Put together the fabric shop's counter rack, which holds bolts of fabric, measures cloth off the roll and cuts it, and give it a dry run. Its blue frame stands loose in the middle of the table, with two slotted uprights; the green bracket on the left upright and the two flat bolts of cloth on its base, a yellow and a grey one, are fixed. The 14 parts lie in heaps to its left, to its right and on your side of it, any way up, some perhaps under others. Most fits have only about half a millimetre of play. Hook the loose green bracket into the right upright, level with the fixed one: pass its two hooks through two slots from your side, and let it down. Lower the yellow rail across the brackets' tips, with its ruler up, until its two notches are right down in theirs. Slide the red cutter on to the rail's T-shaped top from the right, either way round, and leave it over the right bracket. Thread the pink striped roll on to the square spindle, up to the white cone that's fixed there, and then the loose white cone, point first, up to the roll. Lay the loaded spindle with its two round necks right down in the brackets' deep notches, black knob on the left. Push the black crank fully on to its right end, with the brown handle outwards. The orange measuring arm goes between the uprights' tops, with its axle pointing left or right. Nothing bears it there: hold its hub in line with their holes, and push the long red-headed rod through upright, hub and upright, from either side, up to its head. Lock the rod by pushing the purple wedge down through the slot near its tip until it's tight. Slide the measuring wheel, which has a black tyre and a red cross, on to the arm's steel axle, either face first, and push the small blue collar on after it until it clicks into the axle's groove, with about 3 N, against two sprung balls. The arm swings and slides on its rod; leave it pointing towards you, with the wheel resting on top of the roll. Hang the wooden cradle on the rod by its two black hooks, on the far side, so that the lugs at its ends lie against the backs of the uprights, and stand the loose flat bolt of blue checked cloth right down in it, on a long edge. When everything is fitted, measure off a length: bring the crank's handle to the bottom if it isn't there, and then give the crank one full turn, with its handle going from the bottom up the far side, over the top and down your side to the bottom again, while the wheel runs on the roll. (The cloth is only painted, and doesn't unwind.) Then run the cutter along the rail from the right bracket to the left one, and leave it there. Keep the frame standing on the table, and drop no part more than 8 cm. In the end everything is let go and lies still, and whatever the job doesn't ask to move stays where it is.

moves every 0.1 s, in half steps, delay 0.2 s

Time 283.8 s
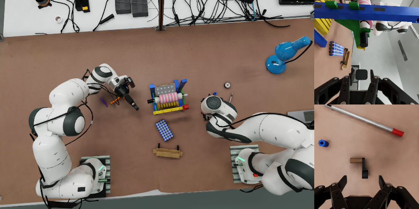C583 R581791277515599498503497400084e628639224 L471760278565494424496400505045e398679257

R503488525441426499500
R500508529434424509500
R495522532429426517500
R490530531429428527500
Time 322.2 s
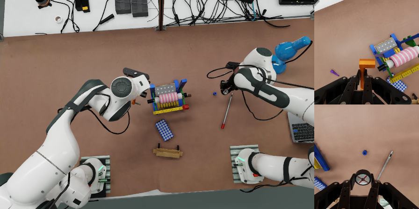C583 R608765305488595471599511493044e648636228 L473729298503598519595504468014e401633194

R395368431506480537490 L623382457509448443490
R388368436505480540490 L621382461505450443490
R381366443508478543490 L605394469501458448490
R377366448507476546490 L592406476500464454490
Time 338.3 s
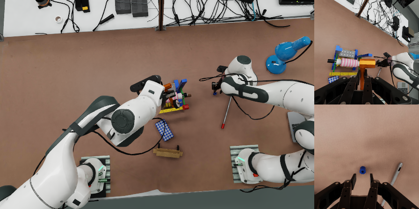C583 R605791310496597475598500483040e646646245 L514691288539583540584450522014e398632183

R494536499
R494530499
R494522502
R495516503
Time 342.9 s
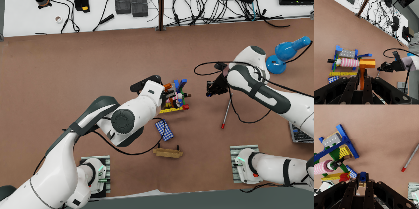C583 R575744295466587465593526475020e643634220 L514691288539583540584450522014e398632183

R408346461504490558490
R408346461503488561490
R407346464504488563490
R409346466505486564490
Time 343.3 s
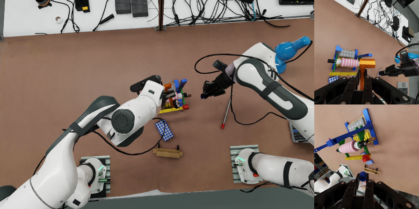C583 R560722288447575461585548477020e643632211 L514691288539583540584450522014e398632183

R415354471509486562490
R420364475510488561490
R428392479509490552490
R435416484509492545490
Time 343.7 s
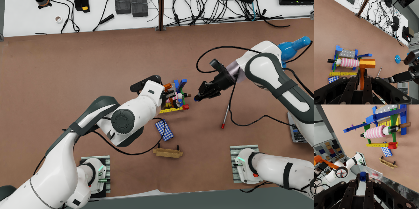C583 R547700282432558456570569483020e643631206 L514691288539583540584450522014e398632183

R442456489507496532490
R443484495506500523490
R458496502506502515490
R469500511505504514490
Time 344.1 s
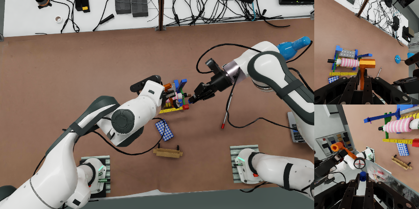C583 R538690277426547453559580487020e642631205 L514691288539583540584450522014e398632183

R478500517503504512490
R483498521503506512490
R484498523503506512490
R484498523505506514490
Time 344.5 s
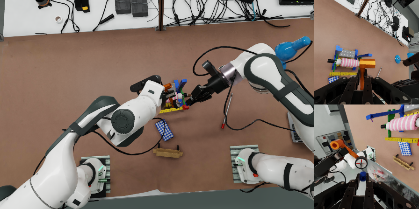C583 R535690275426547452558581488020e642631206 L514691288539583540584450522014e398632183

R488500518504504509490
R492502510502502506490
R498502504
hold
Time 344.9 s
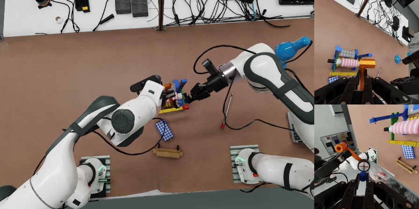C583 R534689278423544454554583489020e642631207 L514691288539583540584450522014e398632183

hold
hold
hold
hold
hold
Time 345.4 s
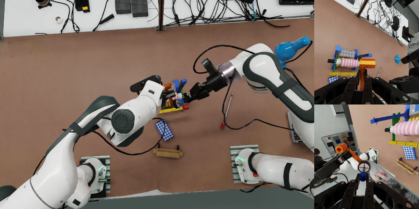C583 R533690278422543454553584489020e642632207 L514691288539583540584450522014e398632183

hold
R502498496
R502498496
R499500496503500501490
R495504493
R493506493
R491506494
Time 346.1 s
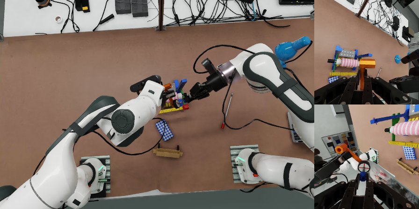C583 R533690278422543454553584489020e642632207 L514691288539583540584450522014e398632183

R492508496
R492506498
R494508499
R496508498
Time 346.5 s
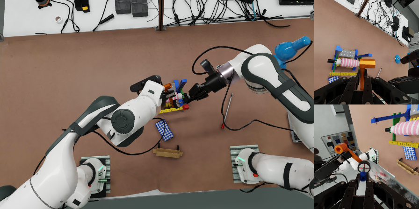C583 R532690277422543454553584489020e642632207 L514691288539583540584450522014e398632183

R498506497
R497504495
R495502496
R494500499
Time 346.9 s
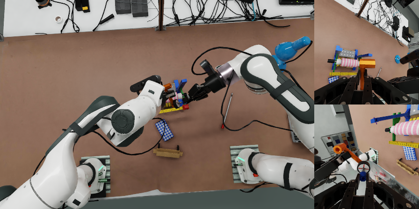C583 R532691277422543454553584489020e642632207 L514691288539583540584450522014e398632183

R494502502
R495502503
R496504501
R497506499
R496506498
R495504496
R493502497
R492500498
R493502500
R493504500
R493506500
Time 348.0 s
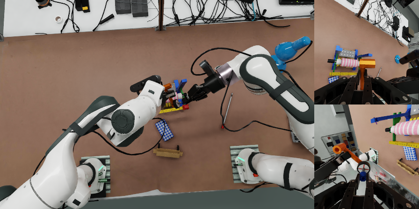C583 R531691277422543454553584490020e642632207 L514691288539583540584450522014e398632183

R492506498
R492506498
R493504500
R494504499
R494504499
R494504499
R494504499
R497502499
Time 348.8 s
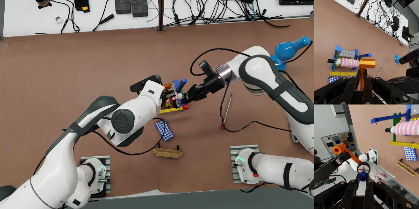C583 R531691277422544455553584489020e641632207 L514691288539583540584450522014e398632183

hold
hold
hold
R496502498
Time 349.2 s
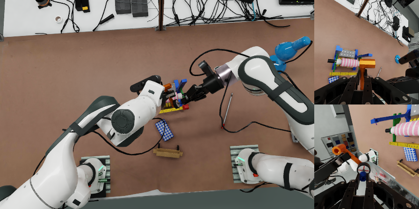C583 R530692277422544455553584490020e641632207 L514691288539583540584450522014e398632183

R491506497
R488508496499498503490
R485510496
R483510497
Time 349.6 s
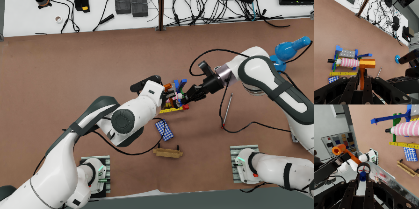C583 R530692277422544455553584490020e641632207 L514691288539583540584450522014e398632183

R483510497
R483510497
R481508496 L499496503
R483506497 L499496503
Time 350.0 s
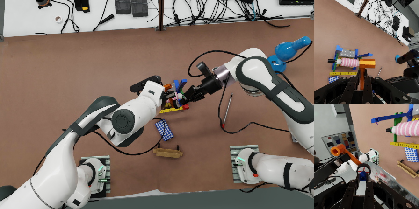C583 R528693276422543455552585490020e641632208 L514692287539583540584450522014e398632183

R489504498 L499498503
R493504500 L499498503
R496502501
R496502501
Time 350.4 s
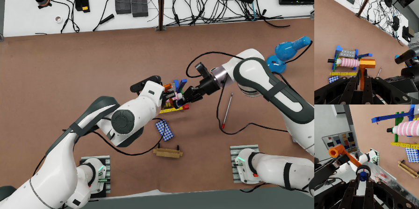C583 R527694276422543455552585490020e641632208 L514691287539583540584450521014e398632183

R496502501
R496502501
R496502501
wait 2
L502498503
L502498503
L503498501
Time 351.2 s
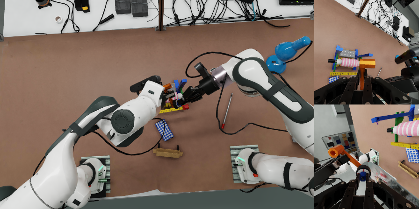C583 R526694276422543455552585490020e641632209 L513691288539583540584450522014e398632183

L503498501
L504498499
L504498499
R501500497500500500514 L504498499
R501500497500500500513 L504498499
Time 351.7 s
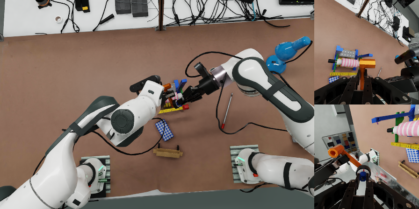C583 R526694276422542455552585489020e641632209 L513691288539583540584450522014e398632183

R501500497500500500513 L504498499
R502500499500500500507
R506498505 L502504499
R506498505 L502504499
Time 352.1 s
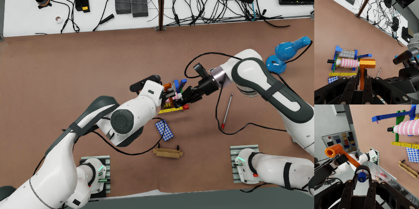C583 R525694275422542454552585490033e641632209 L513691288539583541584450521014e398632183

R506498505 L502504499
R505498504 L502504499
R505498504 L502504499
R505498504 L502504499
R505498504 L501506497
R517492508 L501506497
R529486514 L501506497
R551476525 L501506497
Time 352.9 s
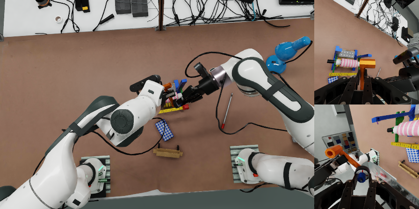C583 R526694276422542454552585489033e641632209 L514690288539582541584450521014e398632183

R570468535501500497500 L501506497
R585510539501506484500 L501504497
R594556538504510471500
R596606527502516457500
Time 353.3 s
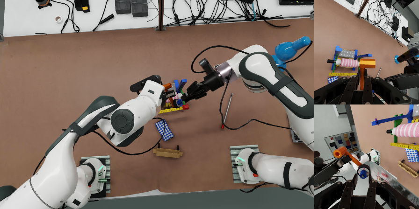C583 R532691281421541455551585488033e642632210 L514691288539583540584450521014e398632183

R595636515499520450500
R601652509499524445500
R607654504500526444500
R618648502502526443500
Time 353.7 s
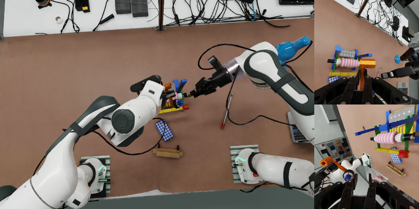C583 R545705287425553460563577485033e643632211 L514691288539583540584450522014e398632183

R624642500505526443500
R633634496506524442500
R638628493509524443500
R642622488509524443500
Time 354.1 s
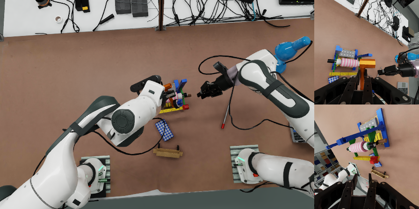C583 R560728290437570467577559478033e643632210 L514691288539583540584450522014e398632183

R647618484512524443500
R651612476515522444500
R654608474515520444500
R658602465518518444500
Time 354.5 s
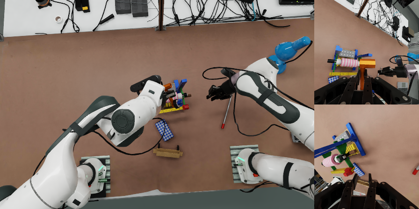C583 R579747290453585475587539471033e643631207 L514691288539583540584450522014e398632183

R660596461520516445500
R659590452523512445500
R657584443524510447500
R637568438524506454500
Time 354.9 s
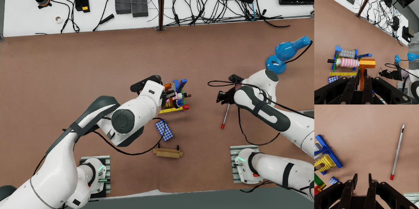C583 R597762287471594482592522467033e643631204 L514691288539583540584450522014e398632183

R617556437524504461500
R589546449520502469500
R566542462517500476500
R544536479514500481500
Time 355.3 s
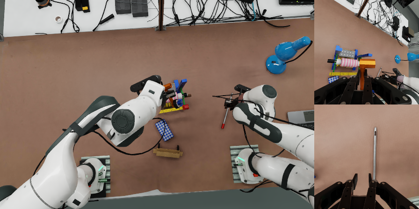C583 R617777278491599492594506465033e641631198 L514691288539583540584450522014e398632183

R530536491511502488500
R519524499508502490500
R511518502505502494500
R507512503
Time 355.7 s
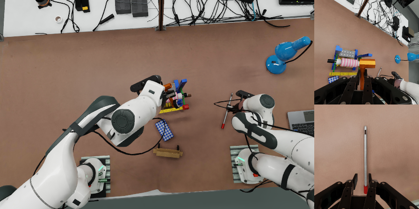C583 R623782275497600497594502466033e640631197 L514691288539583540584450522014e398632183

R507506503
R507504503
R507504503
R506504501
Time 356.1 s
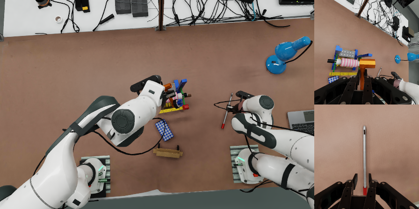C583 R623784275498600498594501466033e640631198 L514691288539583540584450522014e398632183

R503504498
R503504498
hold
hold
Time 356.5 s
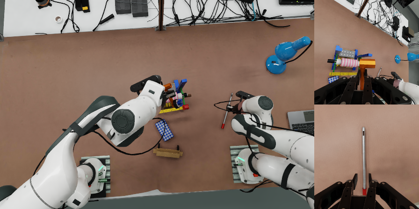C583 R624784275500600500594500465033e640631199 L514691288539583540584450522014e398632183

hold
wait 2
R498516501498498501500
R498534501
R497556499497496502500
